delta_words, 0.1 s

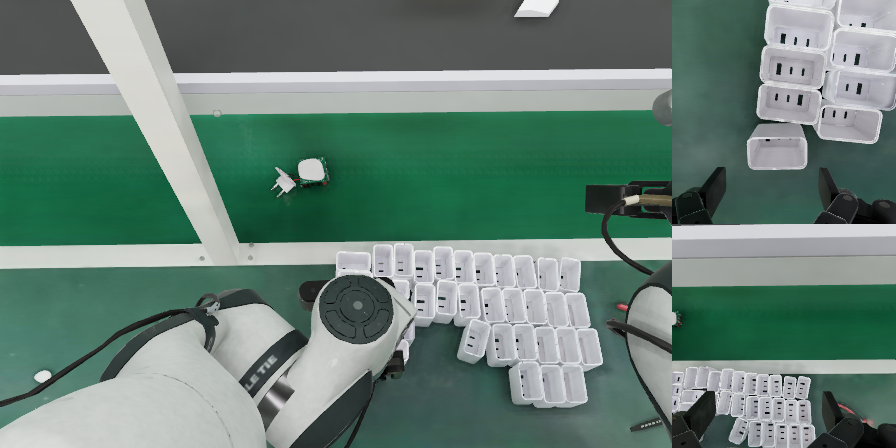R 318 562 280, -1 88 47, 100 1 0, 89. L 17 871 144, 0 100 -1, 100 0 6, 79. Camera 951, 0 91 41, 100 0 0

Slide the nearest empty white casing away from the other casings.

L right 5 up 1 away 4 ccw 1 open 1
